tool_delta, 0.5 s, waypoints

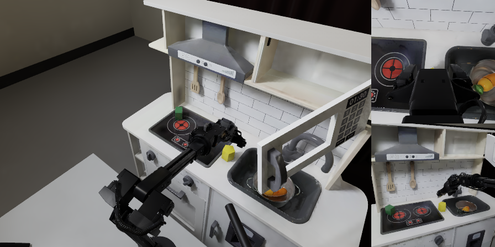R 138 499 478, 40 73 56, 81 0 -58, 55. Camera 592, 0 67 74, 100 0 0

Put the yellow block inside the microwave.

R466497534500499499501
